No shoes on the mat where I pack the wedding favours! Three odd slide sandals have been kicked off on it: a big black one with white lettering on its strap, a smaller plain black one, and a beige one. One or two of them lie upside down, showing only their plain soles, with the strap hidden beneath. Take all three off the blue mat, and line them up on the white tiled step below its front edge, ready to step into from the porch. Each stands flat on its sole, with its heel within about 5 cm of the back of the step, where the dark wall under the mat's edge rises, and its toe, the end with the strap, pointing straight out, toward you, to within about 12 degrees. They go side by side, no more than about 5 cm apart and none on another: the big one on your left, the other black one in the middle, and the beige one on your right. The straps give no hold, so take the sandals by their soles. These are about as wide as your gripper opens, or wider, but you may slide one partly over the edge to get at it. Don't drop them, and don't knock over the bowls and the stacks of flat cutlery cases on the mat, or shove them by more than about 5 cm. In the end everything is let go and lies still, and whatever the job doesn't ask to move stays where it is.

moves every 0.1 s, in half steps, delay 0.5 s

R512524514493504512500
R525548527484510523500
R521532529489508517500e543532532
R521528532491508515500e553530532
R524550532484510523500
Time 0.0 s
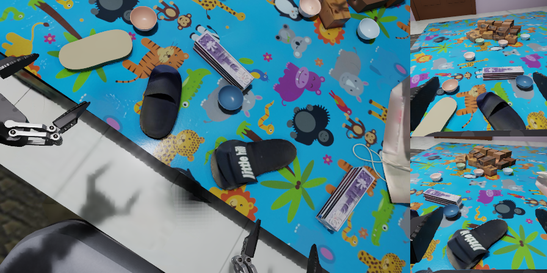C576 R551602235539530587591497460101e482574089 L463598293563528572575502434100e344568181

R518532531489508517500
R521530532491508515500e542530546
R526550533485512522500e550534561
R523534528488508515500
R521532532488510515500
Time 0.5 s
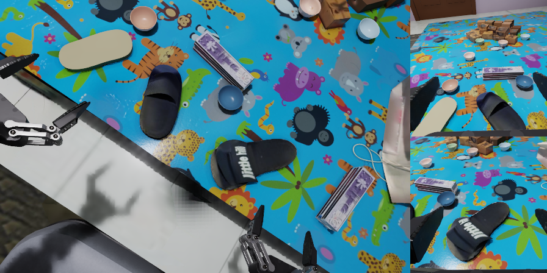C576 R556615241539550578587508451101e489581098 L463598293563528572575502434100e344568181

R526548533484516520500e623502538
R521534529487508513500
R520538530486508512500
R524550532483516518500
R524534530487512513500e566498553
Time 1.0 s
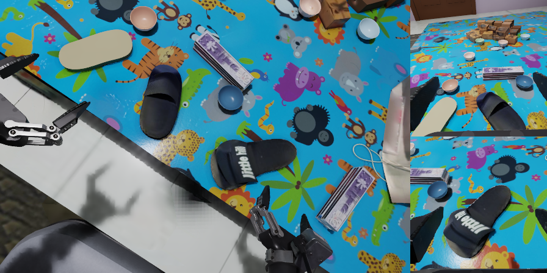C576 R561625247537564568579517441101e499588111 L463598293563528572575502434100e344568181

R526534528486512512500e554498560
R530550531482516517500
R523536531489512512500
R524538530488514510500e530498567
R524552530482518517500e534492585
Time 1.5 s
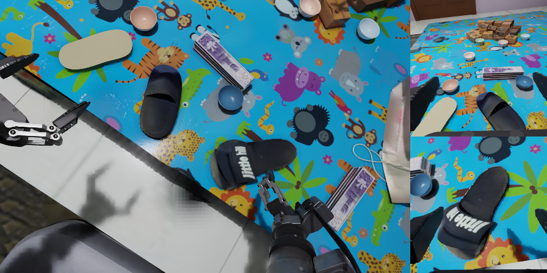C576 R566635254533577555569520430101e518589124 L463598293563528572575502434100e344568181

R523536528486514512500
R524536530486516512500
R524552530481520515500e530480593
R523538528486514512500e542474568
R530534521486514507500
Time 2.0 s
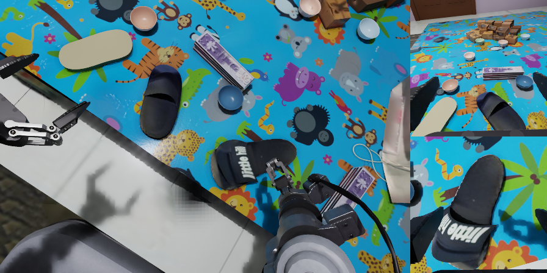C576 R572647260529588538556517419101e526589141 L463598293563528572575502434100e344568181

R528542520482516509500
R518540527485516510500e527464581
R513522516492510505500e536468541
R518518505491506501500
R519520507489508502500
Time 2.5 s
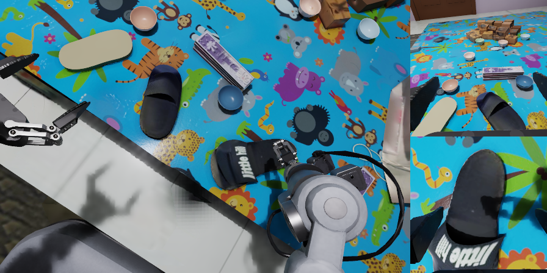C576 R577656266524594524544512411101e532586159 L463598293563528572575502434100e344568181

R510520512491508504500
R509514511493506504500e526468536
R509514506495506503500e531466525
R519510504493504497500
R512510507494504499500
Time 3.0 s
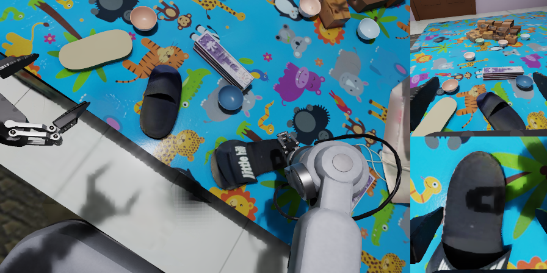C576 R581664270520597511533504406101e537579173 L463598293563528572575502434100e344568181

R505510508495504503500
R506508506497504502500e512474526
R507504503e513482513
R509500499
R506498498
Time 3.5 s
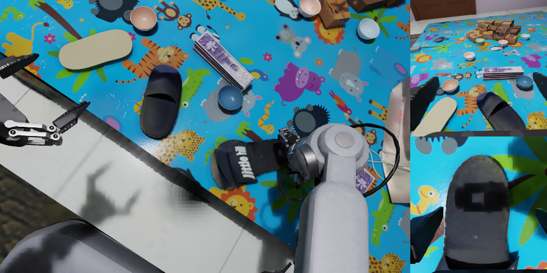C576 R583667272518598505528500404101e540573182 L463598293563528572575502434100e344568181

hold
hold
hold
R508506509
R513516516
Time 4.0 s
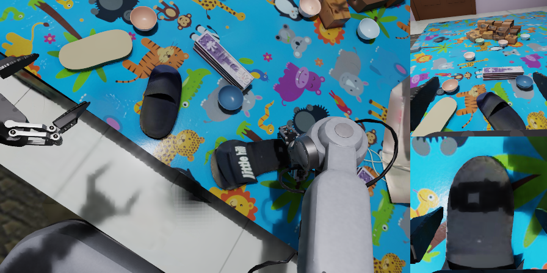C576 R583668273517599504527499404101e541570187 L463598293563528572575502434100e344568181

R507522514
R504522507
R499526498
R493532497e498488516
R485530495e499494510
R486522493
R479516497
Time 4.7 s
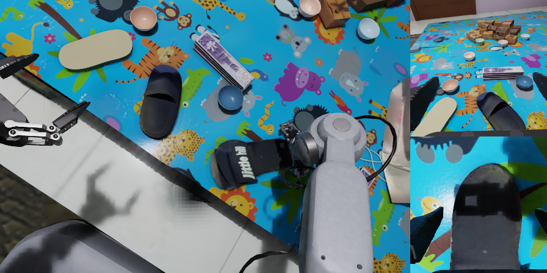C576 R585672276517598504527500404101e540568191 L463598293563528572575502434100e344568181

R473514496
R479508497
R487504499
R496502498500500500460
R498502497500502500460e509494499
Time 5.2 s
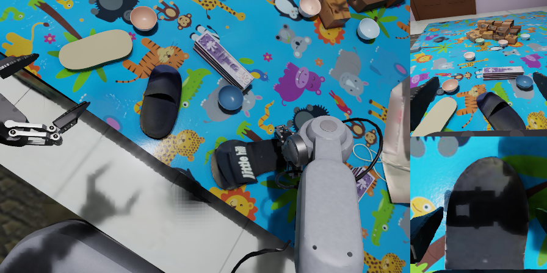C576 R583677275517598504526499404101e539567193 L463598293563528572575502434100e344568181

R498504497500502500460e507494500
R498506497500498500460
R498506497498498501460
R498506497498500501460
R498490497
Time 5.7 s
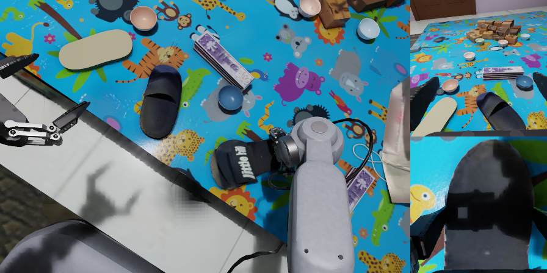C576 R581677275517598504526499403087e539568192 L463598293563528572575502434100e344568181

R498476497
R495446496
R492422498
R484404494
R475396488
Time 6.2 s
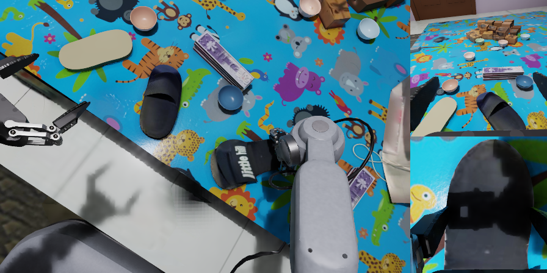C576 R581677275517598503527498404087e541567190 L463598293563528572575502434100e344568181

R480436494
R488478508e512498485
R493502500e506498494
hold
R501496502
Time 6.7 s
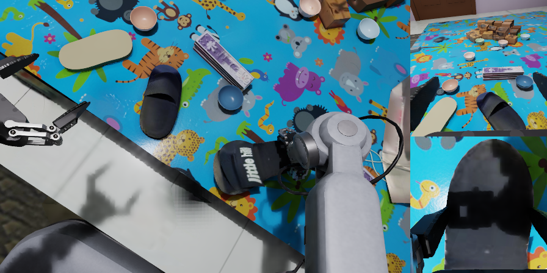C576 R579658270517598501526497403087e546568182 L463598293563528572575502434100e344568181

R499498503
hold
hold
R479464483507492500490
R456430462514484500490
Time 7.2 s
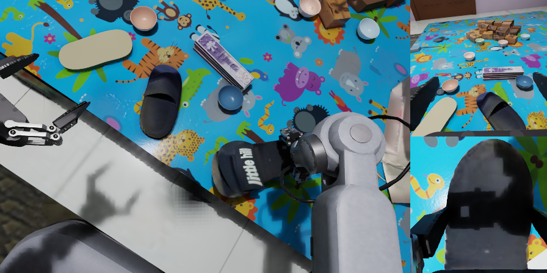C576 R578655270517599503526498404087e550569174 L463598293563528572575502434100e344568181

R443442454517482501490
R434468457514484500490
R434482455510486501490e525490419
R458488473506490501490e526480452
R462498468506490498490
R449506459509488499490
R437514444507486500490
R454510463506490501490
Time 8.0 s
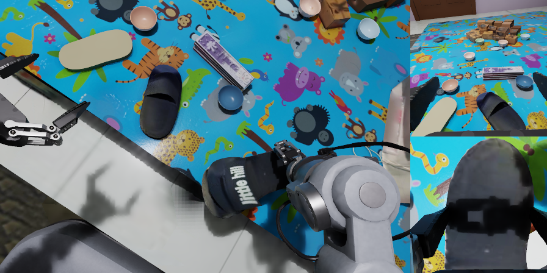C576 R566644260516597516537510408087e554570156 L463598293563528572575502434100e344568181

R456514466506490501490e509486456
R454520459508488497490e507484445
R441528443508486497490
R453522461503490501490
R459522463502490499490
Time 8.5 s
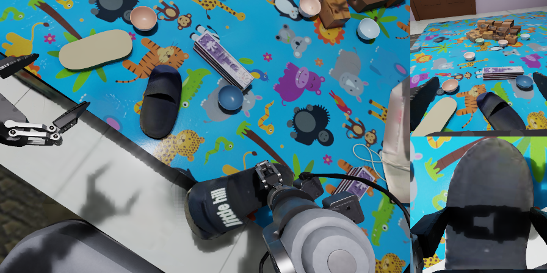C576 R556644251515596524545515412087e557567141 L463598293563528572575502434100e344568181

R455524460508488497490
R438540442506486498490
R456528459502492499490
R457528464501490497490
R457530464504488495490
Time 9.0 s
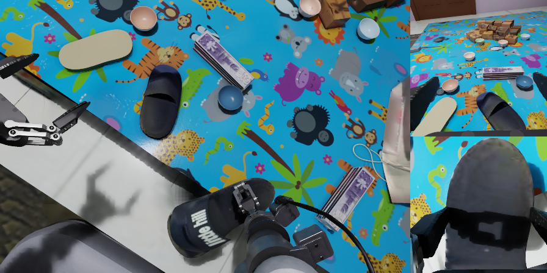C576 R548647244515593533553520418087e558565130 L463598293563528572575502434100e344568181

R442546445501486497490
R460530461499490498490
R461530463498490497490
R457534464502488492490
R442550448498486494490e476514475
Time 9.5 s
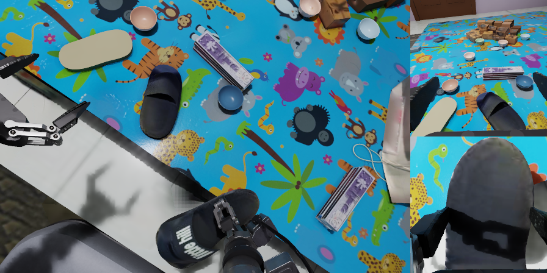C576 R537654235515591539561522424087e556564122 L463598293563528572575502434100e344568181

R456536462497492499490e481512482
R462536465496492498490
R461540466496490491490
R445554453493488493490
R458538465493492497490
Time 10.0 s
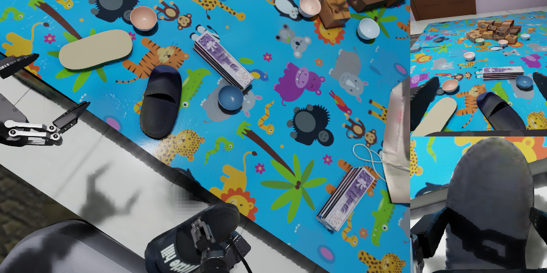C576 R528662226517589542570519431087e554564117 L463598293563528572575502434100e344568181

R467540469494494494490
R463546469495490492490
R449560455491488494490
R468542466492494496490
R476546478492494496490e471526503
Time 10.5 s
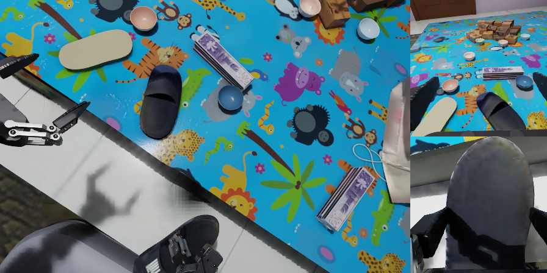C576 R519671218519590540576513436087e549568116 L463598293563528572575502434100e344568181

R476560485492490491490
R471572478489490491490
R496564501492494496490
R520554527
R541546547
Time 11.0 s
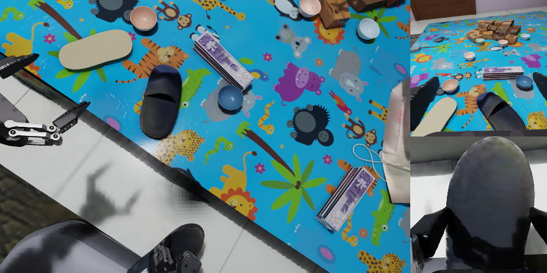C576 R513681213522590538581505442087e544573117 L463598293563528572575502434100e344568181

R534550545
R530556538
R529558533
R529562529e470526534
R525566527e464526536
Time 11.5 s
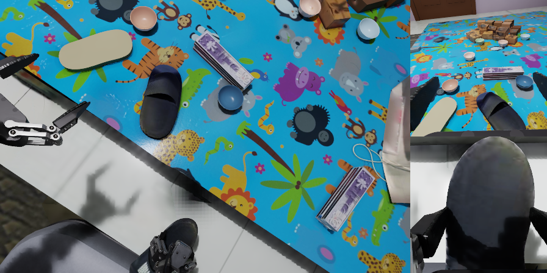C576 R513695217523591535584499446087e538580124 L463598293563528572575502434100e344568181

R523570521
R520572513
R519566511
R517560503
R513550498
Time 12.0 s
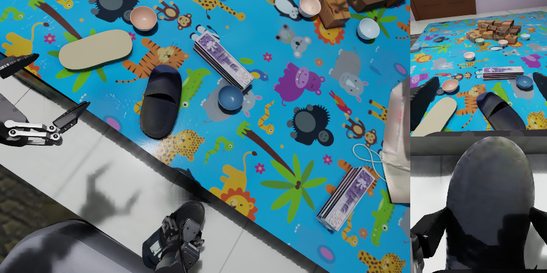C576 R519710227523590536584500446087e533585134 L463598293563528572575502434100e344568181

R510530493
R507526493
R502526496
R499526496
R499522496
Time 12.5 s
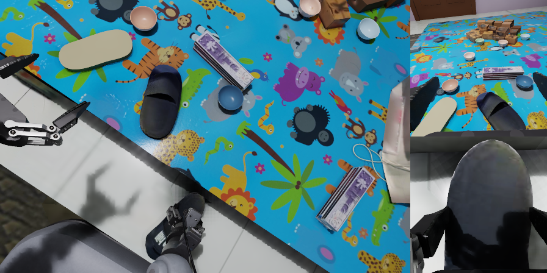C576 R522724231523590536584500445087e526590143 L463598293563528572575502434100e344568181

R501520494
R500516493
R500516493
R498516494
R498516497
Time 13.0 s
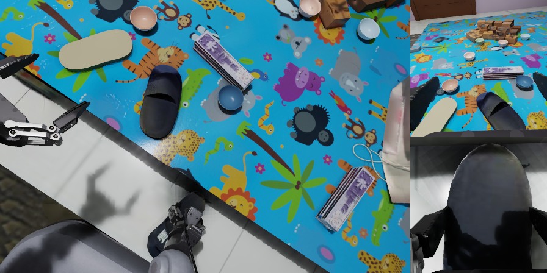C576 R523729231524590535583500445087e522591147 L463598293563528572575502434100e344568181

R497510495
R498504494
R497502495
R497502495
R497504495
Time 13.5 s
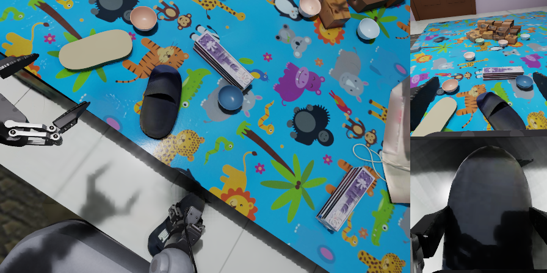C576 R523732231524591535583499445087e520592149 L463598293563528572575502434100e344568181

R497504495
R498502497
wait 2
R499502498500500500514
R499502498500500500514
R499500498500500500512
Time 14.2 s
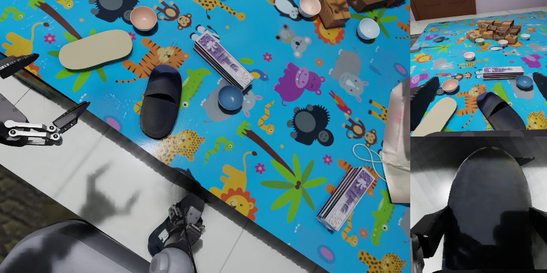C576 R523733231524591535584499445087e519592150 L463598293563528572575502434100e344568181

hold
hold
hold
hold
hold
hold
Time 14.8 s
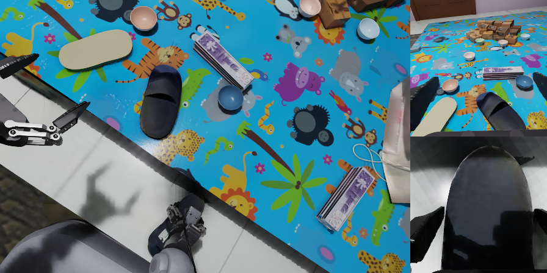C576 R523733231524591535584499445099e520592150 L463598293563528572575502434100e344568181

R504490502
R505480504
R501456504
R495434503
R493454507
R484452505
R485440491
R485428488
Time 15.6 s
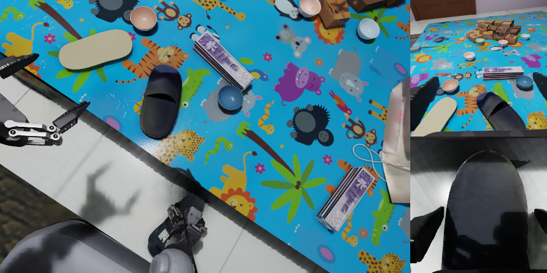C576 R524729230525591534584498445099e523591147 L463598293563528572575502434100e344568181

R484450498
R478450500505496504500 L500522519496502505500
R477440491508492504500e519480449 L502544539492506513500
R477430487509490506500e524474441 L501552552491508515500
R480452492506496506500 L501530538497504509500
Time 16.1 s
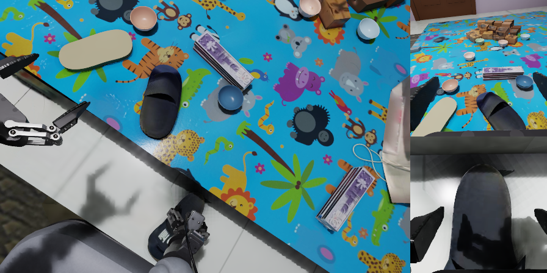C576 R523715228525591534584497445099e530587137 L463598293563528572575502434100e344569183

R479450509507494503500 L501534538497504509500
R475438516508492504500 L504548543492506513500
R475430516509490503500 L501554552491508515500
R482452512507494503500 L501532535494506509500
R478458522507492503500 L500534536494504509500
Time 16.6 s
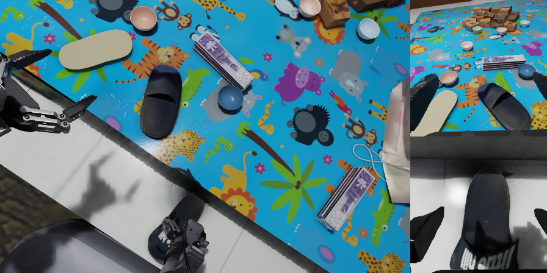C576 R519702226520590540586503449099e536582127 L463606300564537568572504431100e345572192

R476450533507490503500 L503546541492506513500
R475438543509490503500 L502552554491508515500
R486456533507494503500e501498497 L503534537494506509500e502496558
R485464536506494501500e497504502 L501534538496504508500e501492559
R480460549508492502500 L503548541492508513500
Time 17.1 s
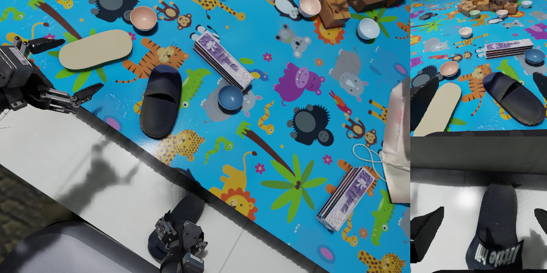C576 R514689229515587546589508456099e540579123 L464617309563548561567505426100e347574204

R472450564509490503500 L501556549490508514500
R484464544507492503500 L499534539494504509500
R483470547506492501500 L500538536494506509500e511490557
R482470557506490498500 L501548542492508513500e516484571
R478462572509488499500 L499554553491508515500
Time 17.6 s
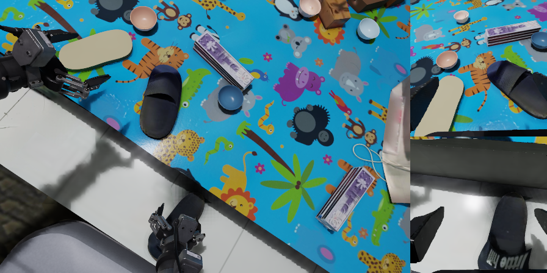C576 R509678238510585552592512463099e541578124 L465628319561559553562507421100e350575219

R485476546504492499500 L501534535494506509500
R486482548501492497500e488514532 L498536537494506509500
R480484561498490494500e484520549 L500550543492508513500
R480474578501490494500 L497554554490508514500e541484573
R492482553499494496500 L501534538494506509500e526482555
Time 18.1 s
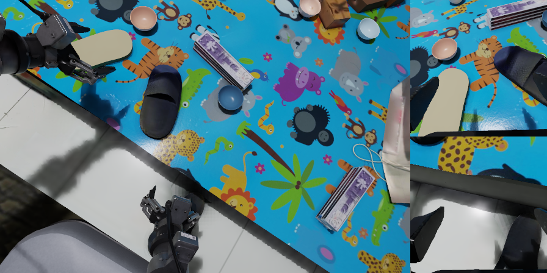C576 R504669251505582557595514472099e541580131 L465640329558568544556506417100e355573234

R489494548497496495500 L496536538494506509500
R482498560493494493500 L501548542491508511500
R476492573495494492500e490502590 L500552550492508513500
R487494554497496495500e504492572 L501534538494506509500
R490504540497496495500 L496530531494504506500
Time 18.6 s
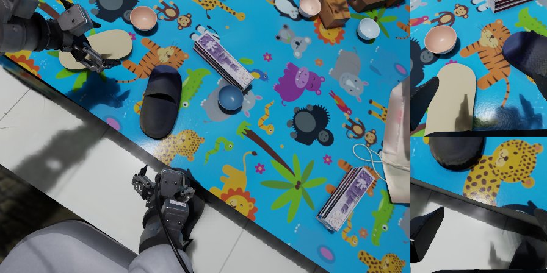C576 R500665265504582557597510479099e539583143 L465650339554576536550505413100e363571248

R490512535496498493500 L500530529494504506500
R484510534495498496500 L500528526494504506500
R490508528e507482555 L500520522496502505500e534484530
R497506524498498497500e518476553 L498518518496502505500e526486526
R500502522498496494500 L498516516499502506500
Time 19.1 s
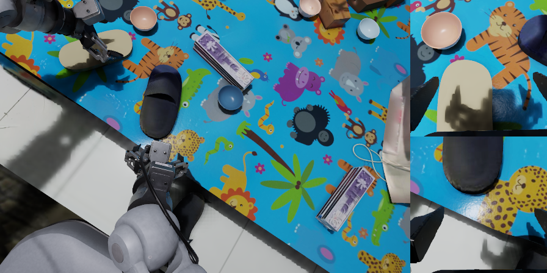C576 R496665277506585553598504483099e537584158 L466660347551582527543503410100e374569259

R495502518 L502512513498502504500
R494504516497500499500 L501510509
R494504516e509482539 L499510513498502501500
R495502518499498498500e511476543 L499512510498502504500
R503500515499498496500 L500508507
